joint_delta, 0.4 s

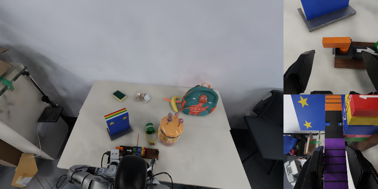R joints 17 -15 19 -27 92 20 8, 206 -10 69, 77 63 -1, -1 0 -100, 30. L joints -38 66 -77 -58 -65 -5 89, 222 113 76, 85 1 -53, 3 -100 3, 67. Camera -78 -38 1030, 64 3 -77, 8 -100 3

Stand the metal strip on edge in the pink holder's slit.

R488504502550491501538470 L500500500500500500500501
